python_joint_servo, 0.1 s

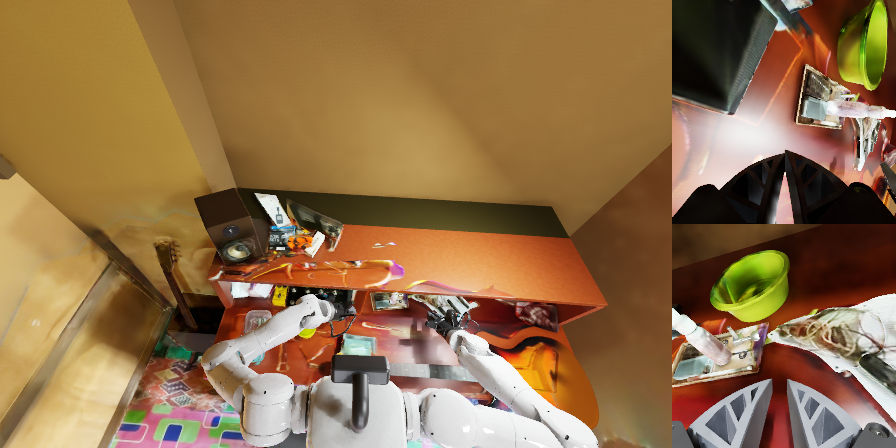R joints 9 12 -49 -115 91 2 -2, 392 -340 85, 76 27 -59, 10 -95 -31, 12. L joints 56 -45 -31 -111 -139 10 43, 393 -22 81, 31 -66 -69, 27 -63 72, 9. Camera -86 56 1251, 63 1 -78, 4 -100 2
right.servo_j([0.165, 0.208, -0.850, -2.005, 1.591, 0.033, -0.038])
right.gripper.move(0.012)
left.servo_j([0.980, -0.783, -0.534, -1.944, -2.434, 0.180, 0.749])
left.gripper.move(0.009)

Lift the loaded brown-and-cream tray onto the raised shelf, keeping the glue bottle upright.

right.servo_j([0.171, 0.165, -0.871, -1.996, 1.634, 0.016, -0.060])
right.gripper.move(0.011)
left.servo_j([0.953, -0.850, -0.502, -1.932, -2.370, 0.127, 0.807])
